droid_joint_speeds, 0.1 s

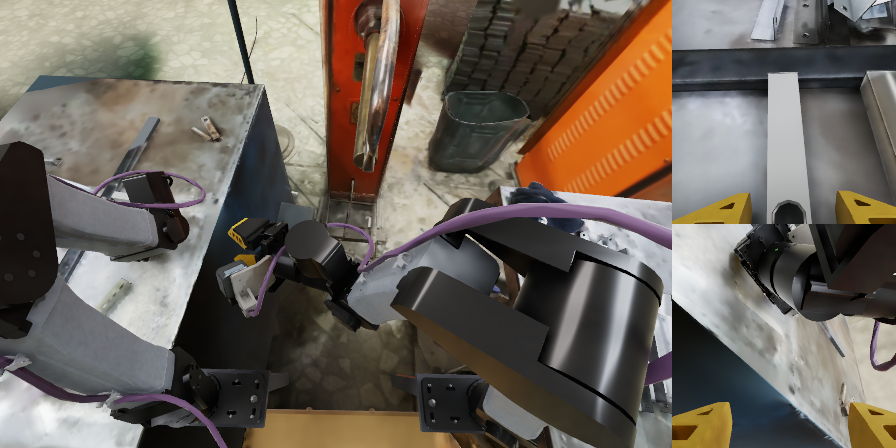R joints 56 113 38 62 -15 -63, 230 185 90, 32 92 -21, 54 1 84, 48. L joints 19 107 34 20 -52 -46, 276 459 12, 11 86 -50, 99 -12 0, 31. Camera 48 7 539, 45 2 -89, 2 -100 -1

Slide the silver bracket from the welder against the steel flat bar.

[0.00, 0.00, 0.00, 0.00, 0.00, 0.00, 0.48, -0.19, -0.18, -0.03, -0.36, -0.12, -0.28, 0.66]
